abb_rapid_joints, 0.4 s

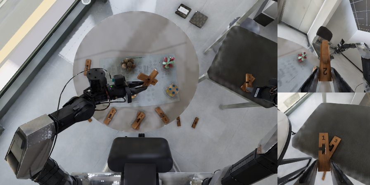R joints -41 104 -95 36 34 -19, 419 -529 511, 41 5 -91, -12 -99 -10, 24. L joints -36 98 -79 -13 -34 -4, 410 -7 634, 25 -94 -24, -74 -34 58, 25. Camera 302 0 1161, 15 2 -99, 0 -100 -2
T_ROB_R: MoveAbsJ [-41.2,103.8,-95.4,35.6,34.5,-18.6], vmax, fine, tool0;
T_ROB_R: g_MoveTo 24.4;
T_ROB_L: MoveAbsJ [-36.4,98.2,-78.5,-13.2,-33.8,-4.5], vmax, fine, tool0;
T_ROB_L: g_MoveTo 24.6;

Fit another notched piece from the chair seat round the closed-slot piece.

T_ROB_R: MoveAbsJ [-36.8,96.8,-93.0,40.5,37.8,-0.3], vmax, fine, tool0;
T_ROB_R: g_MoveTo 0.1;
T_ROB_L: MoveAbsJ [-37.6,96.4,-74.1,-16.5,-28.7,8.8], vmax, fine, tool0;
T_ROB_L: g_MoveTo 0.0;
